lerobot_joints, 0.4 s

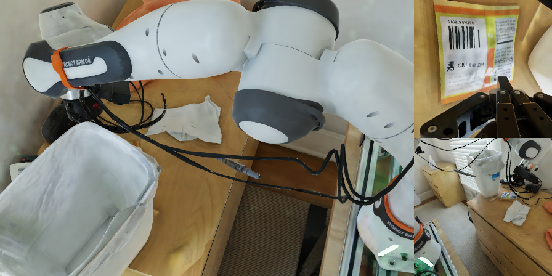R joints 9 50 -18 -78 40 103 -53, 656 56 61, -26 43 -87, -44 75 50, 0. Camera 275 439 991, 15 -47 -87, -95 -31 0
{"j1.pos": 9.1, "j2.pos": 50.2, "j3.pos": -18.0, "j4.pos": -77.9, "j5.pos": 39.6, "j6.pos": 103.0, "j7.pos": -53.4, "grip.pos": 0}

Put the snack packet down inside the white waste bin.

{"j1.pos": 11.6, "j2.pos": 51.1, "j3.pos": -18.2, "j4.pos": -81.5, "j5.pos": 39.8, "j6.pos": 109.7, "j7.pos": -54.1, "grip.pos": 0}
